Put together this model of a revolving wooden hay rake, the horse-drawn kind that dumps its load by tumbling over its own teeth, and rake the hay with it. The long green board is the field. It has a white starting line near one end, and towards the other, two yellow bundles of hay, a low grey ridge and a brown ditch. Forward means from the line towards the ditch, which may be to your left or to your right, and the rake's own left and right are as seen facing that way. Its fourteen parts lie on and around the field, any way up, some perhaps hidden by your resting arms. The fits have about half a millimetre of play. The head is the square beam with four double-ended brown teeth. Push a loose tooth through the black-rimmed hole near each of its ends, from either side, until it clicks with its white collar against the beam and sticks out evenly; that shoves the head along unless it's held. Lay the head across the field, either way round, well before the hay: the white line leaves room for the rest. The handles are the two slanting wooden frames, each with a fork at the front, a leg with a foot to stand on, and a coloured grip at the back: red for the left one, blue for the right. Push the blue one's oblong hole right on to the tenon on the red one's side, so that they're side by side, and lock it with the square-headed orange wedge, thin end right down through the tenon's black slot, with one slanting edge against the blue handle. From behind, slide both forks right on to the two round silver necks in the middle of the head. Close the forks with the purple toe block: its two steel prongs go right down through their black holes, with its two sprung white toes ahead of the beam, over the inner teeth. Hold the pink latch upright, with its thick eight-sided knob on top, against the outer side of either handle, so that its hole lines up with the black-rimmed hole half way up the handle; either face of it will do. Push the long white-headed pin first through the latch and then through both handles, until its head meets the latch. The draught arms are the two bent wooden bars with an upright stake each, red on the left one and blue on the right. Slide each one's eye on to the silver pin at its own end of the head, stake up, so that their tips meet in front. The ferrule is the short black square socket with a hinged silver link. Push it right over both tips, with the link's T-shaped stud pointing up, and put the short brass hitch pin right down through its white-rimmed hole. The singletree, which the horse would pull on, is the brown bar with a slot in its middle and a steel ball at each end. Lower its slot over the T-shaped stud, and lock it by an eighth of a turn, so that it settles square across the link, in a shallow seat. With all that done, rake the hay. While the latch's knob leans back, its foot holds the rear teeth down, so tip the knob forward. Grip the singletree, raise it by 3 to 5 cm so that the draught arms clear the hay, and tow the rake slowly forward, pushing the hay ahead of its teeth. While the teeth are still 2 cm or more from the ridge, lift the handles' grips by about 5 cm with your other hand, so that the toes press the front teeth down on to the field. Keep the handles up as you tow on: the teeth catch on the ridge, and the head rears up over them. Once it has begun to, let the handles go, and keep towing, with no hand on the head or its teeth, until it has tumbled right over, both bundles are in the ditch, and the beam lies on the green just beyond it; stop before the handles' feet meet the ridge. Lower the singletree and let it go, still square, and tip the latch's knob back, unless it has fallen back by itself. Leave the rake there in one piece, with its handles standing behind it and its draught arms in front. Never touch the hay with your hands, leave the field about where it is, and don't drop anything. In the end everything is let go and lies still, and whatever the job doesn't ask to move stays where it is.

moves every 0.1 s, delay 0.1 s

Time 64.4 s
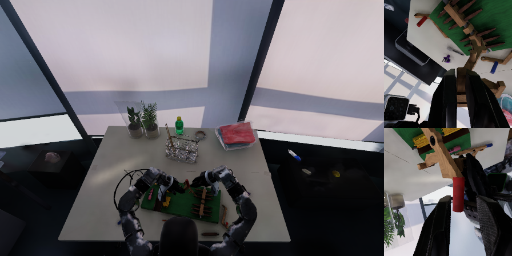C547 R504708352427568503467468411024e556680312 L495724347568573490459549577009e441688319

L499505501504502505492
L499501502
L498501504
L496502505502498502492
L496503505501498502492
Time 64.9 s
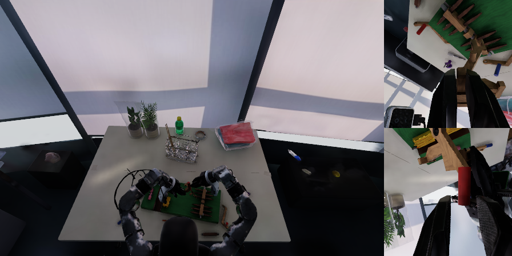C547 R504708352427568503467468411024e556680312 L496725346564576490461544580009e441687320

L497502504
L498502503
hold
hold
hold
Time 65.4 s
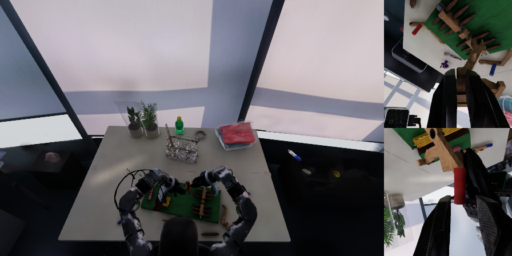C547 R504708352427568503467468411024e556680312 L495725347563577491458543580009e442687320

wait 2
R496505501
R492508502
R490510501499498500500
R492509501
R495508501
R497509502e498497500
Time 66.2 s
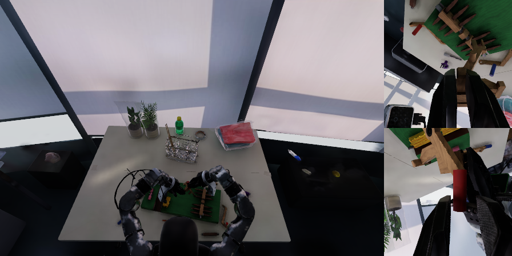C547 R500710352427568501469468411024e555681313 L495726347563577491458543580009e442687320

R496508501e498496500
R494508500
R495508500
R496505499
R498504499
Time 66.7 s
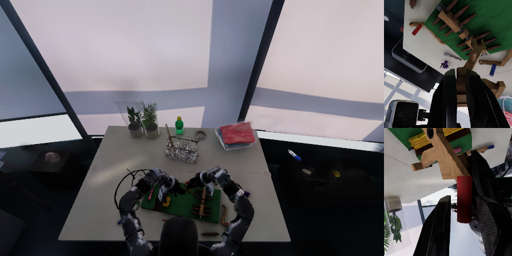C547 R498712353427568502468468411024e554680314 L495726347563577491458543580009e442687320

R500503499499500500475
R500502499499500500475
R500502499499500500487
R501503499499500500488
R501502499499500500488
hold
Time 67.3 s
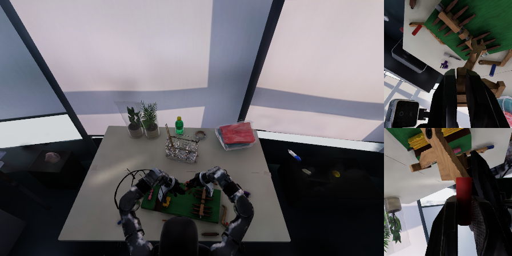C547 R498713353427568502468468411013e554681314 L495726347563577491458543580009e442687320

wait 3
L500499500501500499514
L500499500501500499514
L500499500501500499511
R499498501
R499498501
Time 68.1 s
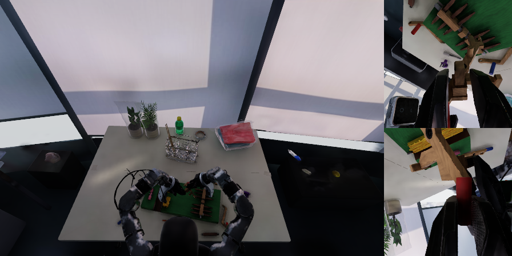C547 R498714352427568501468467411013e554681314 L495725347563577492459542581021e441687320

R499498501
R499498501
R499498501 L496494500499500501500
R499498501 L493489500
L492491501
L491493503500499502507
L492492502500499501507
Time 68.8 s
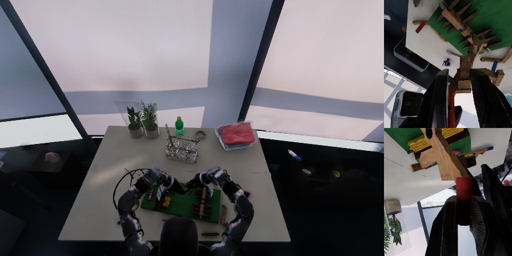C547 R498714352427568501468467411013e554681314 L494722347564576490460544580023e441685319

L492491503
L493493502e501486495
L494493502e502486496
L494494502
L494496501
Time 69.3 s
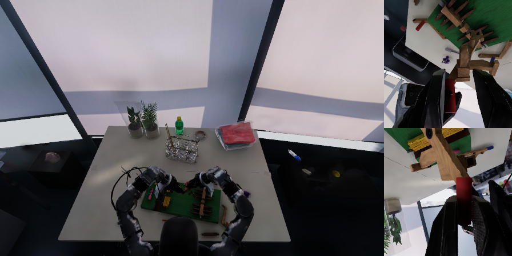C547 R498713352427568501468467411013e554681314 L491718347564577492459543580028e441681317

L495496502
L496498503
L497500502
L497500502
L497500502
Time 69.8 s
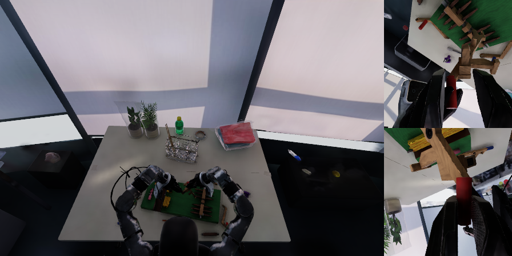C547 R498713352427568501468467411013e554681314 L491717347564576491459544580028e441680317

L498501502
L498501502
hold
hold
hold
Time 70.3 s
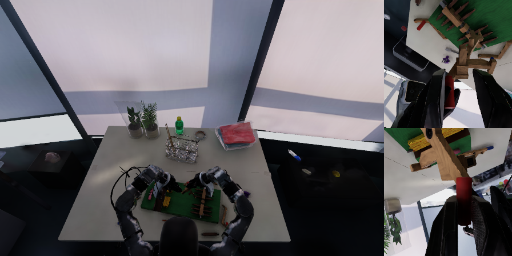C547 R498713352427568501468467411013e554681314 L490717348563577491458544580028e441680317

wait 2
Le501513506
Le501517507
L501497500
L501495501
hold
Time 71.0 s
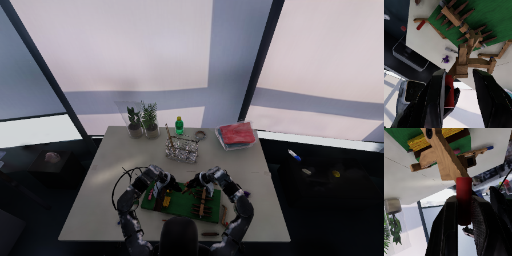C547 R498713352427568501468467411013e554681314 L490716348563577492458543580028e441684318

L499503499
L499503499
L500502499
hold
hold
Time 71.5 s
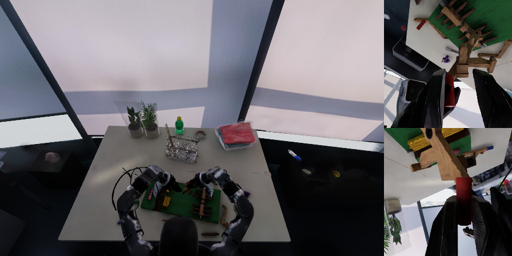C547 R498713352427568501468467411013e554681314 L490717348564577492458543580028e441684318

hold
hold
R501502501497506504490 L489510506500493502500
R502505503493512507490 L479520511501486504500
R501504500492510507490 L482516508500488503500
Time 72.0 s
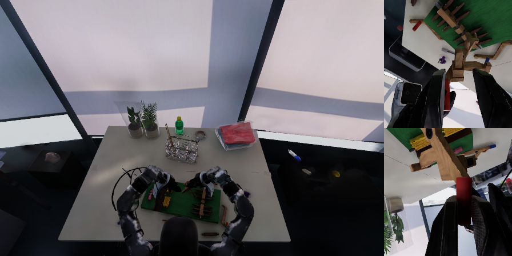C547 R498714353426567504465466413013e554681314 L488719349562578495453542578028e440685318

R501504500491511507490 L483514507501487502500
R502505501491513508490 L480517510502485503500e485504490
R502505500492511507490 L482514507501488501500e486501490
R500504499491511507490 L482516507501487502500
R501504501490513508490 L478521508501485503500
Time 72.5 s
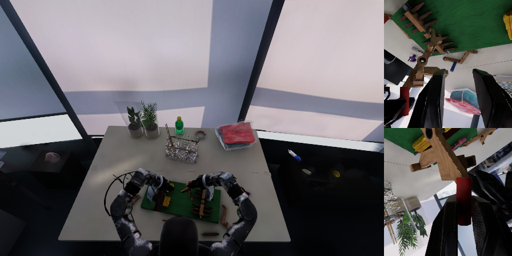C547 R499716354421560511454453424013e558685312 L478727354557582510435537567028e433689315

R502504500491512507490 L481517506501487502500
R501503501491512508490 L481514507502487502500
R501503501490514508490 L478517508503485503500
R501503500491511507490 L482513505502487502500
R501502501491512507490 L482512505503487502505
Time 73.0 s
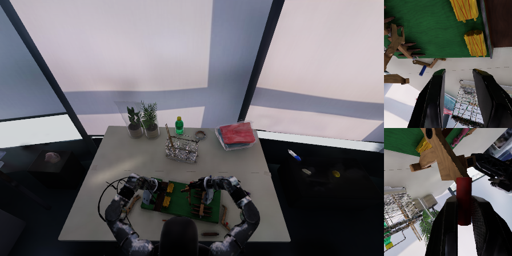C547 R501718355418555519446440441013e561688310 L468737357547585523420531551028e428693311

R501504502489514508490 L478515505503484503505
R503506502487517509490 L471519505503480504500
R503507502486518510490 L472517504503479504500
R504508502485518509490 L473515503503479504500
R504509503485519509490 L472515501503479505500
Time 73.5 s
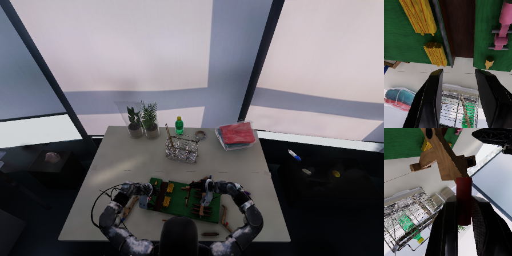C547 R503720357419550531442427464013e565691307 L456746358532588536407522529032e423697306

R504510503485519509490 L473514499502479505500
R505511503484519508490 L473513497502479506500
R505512502484519508490 L474512495501478506500
R506512502484519508490 L474511494501478506500
R507514502484519508490 L474511492501478505500
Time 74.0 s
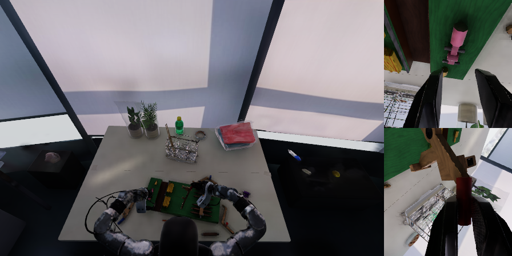C547 R505724359424548543445417496013e567693304 L444752357509589545401511500032e420699300

R507514502484519508490e505510494 L473510490500478506500
R508515501484519507490e505511494 L473508487500478506500
R507513501485519508490 L473508485500478506500
R507510500486518508490 L472507482500477506500
R509513499485519507490 L472505481500477506500
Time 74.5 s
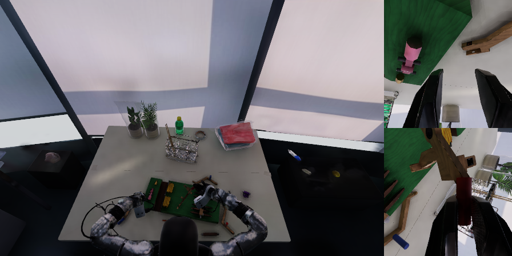C547 R508730360432551553457414528013e569697301 L433757353486588546405501469032e417699295

R510514497485519507490 L470502477499477506500
R511515496485519507490 L469501475499477506500
R511514495486518506490 L470500473499479505500
R510512495488516505490 L473499474499481504500
R508510495490513505490 L476499477499484504500
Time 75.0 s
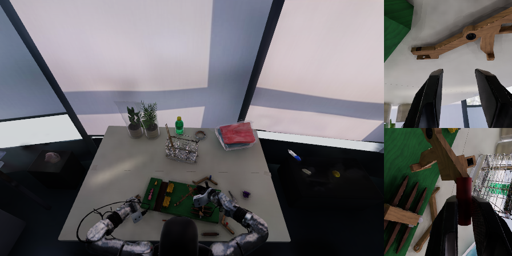C547 R513735360443556560477419553013e570698300 L421757344465586538419493441032e416698291

R510511494489514505490 L486500485499490502500
R511512493487516506490 L493501491499495501500
R508510494490512504490 L496501494
R504511495494507503490 L496502495
R501512496497503502490 L496502495
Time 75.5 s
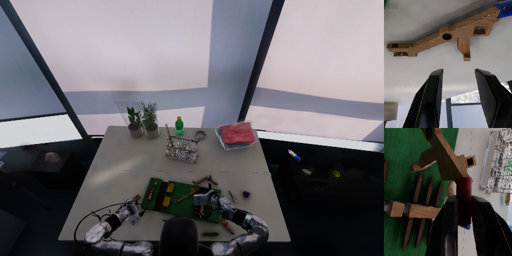C547 R516739359452561563494426567013e570699299 L417756341460585535426492434032e415696288

R500513495497502502490 L496502495
R501512496497502501490 L497502496
R502513496497502500490 L498501498
R502513496497502500490
R502512496497502501490
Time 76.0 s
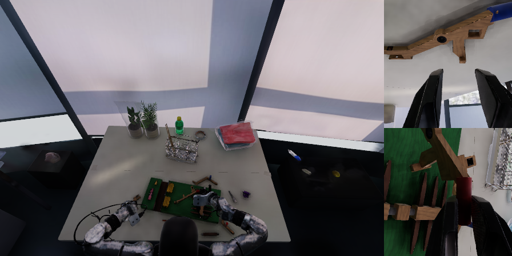C547 R517742359453561564498427569013e570700300 L416757339459585533426491433032e415696288

R501509496
R500506496
R500505496
R500505496
R500505496
R499505495
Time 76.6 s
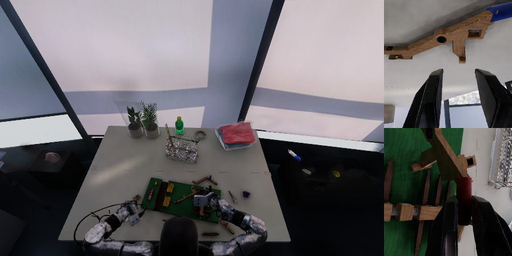C547 R517744359454562564500428569013e570701300 L416757339459585533426490433032e415696288

R499503496
R499501497
hold
hold
hold
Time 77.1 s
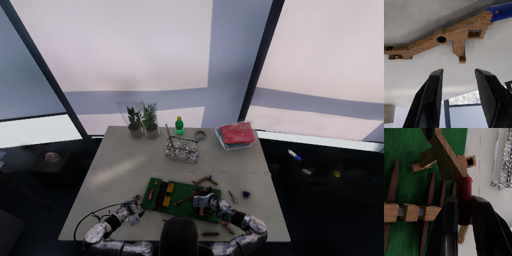C547 R517745358453562563500429570013e570701300 L416757339459585533426490433032e415696288

hold
Le498512494
hold
L501493507504501500500
L501488513506501501500
L500499502
L500502498
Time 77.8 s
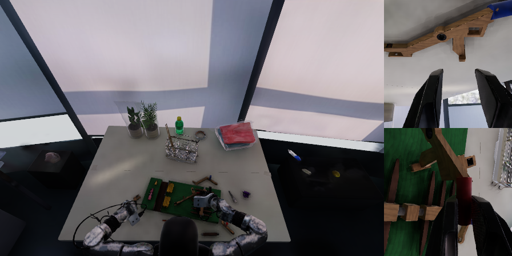C547 R517745358453562563500429570013e570701299 L416756340459585533427491432032e415698287

L500502497
hold
hold
hold
hold
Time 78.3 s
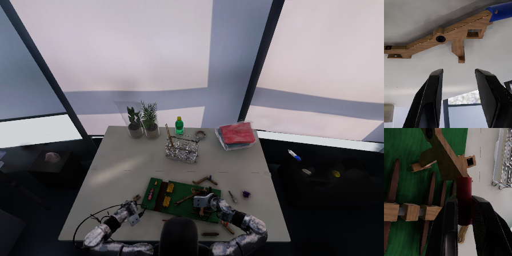C547 R517745358453562563500429570013e570701299 L416757339459585533427491432032e415699287

R499504499 L496514502
R499507499 L492527505
R499506499 L489530506
R499504500 L486525505
L490514503
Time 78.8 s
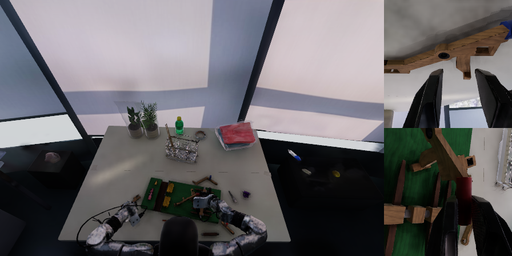C547 R517747357453563562500430571013e570702299 L414764341460585533427492433032e415704288

L494507500
L498502499499500500467
L500502499499500500467
L499501499499500500481
L500501499499500500486
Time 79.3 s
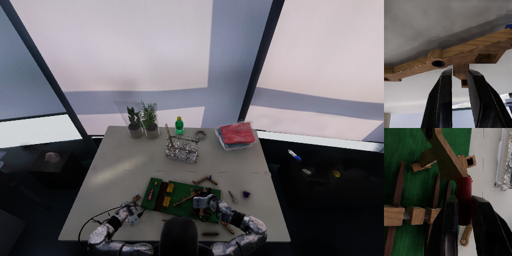C547 R516747357453562562500429571013e570702300 L412767342459585533427491432015e416705289

L501501499499501500486
L500501499499500500486
L506490503501496496490
L511479507502491493490
L519478514504487488490
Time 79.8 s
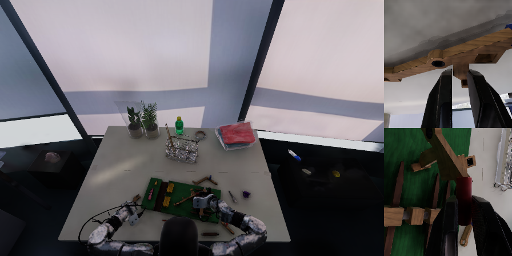C547 R516747357453562563500429570013e570702300 L413766342460586531428491431015e416706290

L522483519506484485490
L525489519506484483490
L525489519507484482490
L525487519508484482490
L525486518509485481490
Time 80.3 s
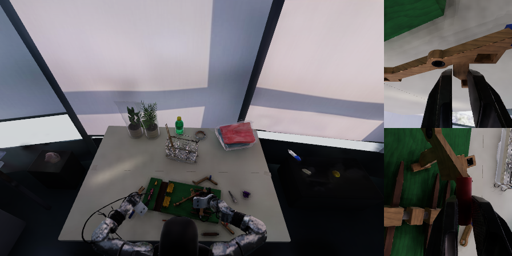C547 R516747357453562563500429570013e570702300 L423760349473592529444510418015e417707294

L524485516509486481490
L523484514510487480490
L524484512510488480490
L523484510510488479490
L522485508510489479490
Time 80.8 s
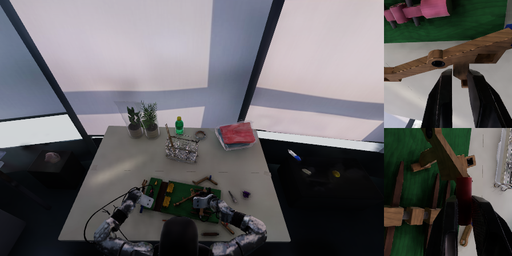C547 R516747357453562563500429570013e570702300 L433756353491593536467531411015e418710295

L521485507511489479490
L520484505511489479490
L519483504511489479490
L517483501512489479490
L516484500512489480490
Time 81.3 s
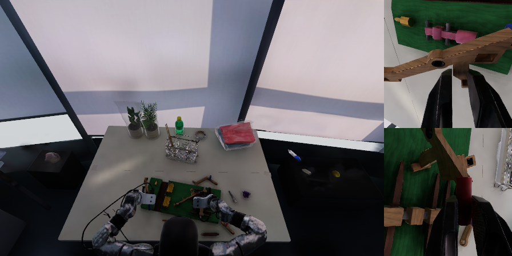C547 R516747357453562563500429570013e570702300 L441753354512588546494547412015e418713290

L515485498512489480490
L513485497512489480490
L511487494511488480490
L509488492511488481490
L508491491510487482490
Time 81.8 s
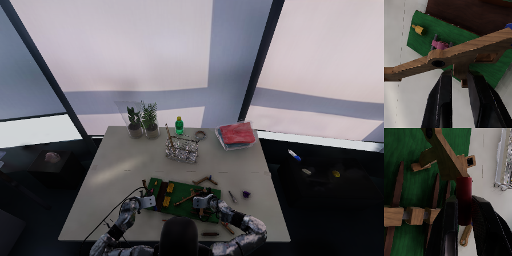C547 R516747357453562563500429570013e570702300 L446751350526576560525554420015e417718281

L505493489510486482490
L504495488509485483490
L502496487508485484490
L500497486506484484490
L499499484505484484490
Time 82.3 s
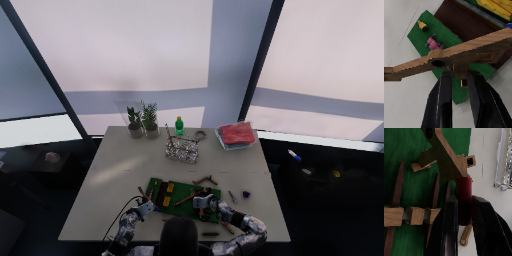C547 R516747357453562563500429570013e570702300 L448752344529562573556551434015e422726268

L499499483504484484490
L499500483504484485490
L500500484503484485490
L500502484503484485490e521503474
L501502484502484485490e521502476
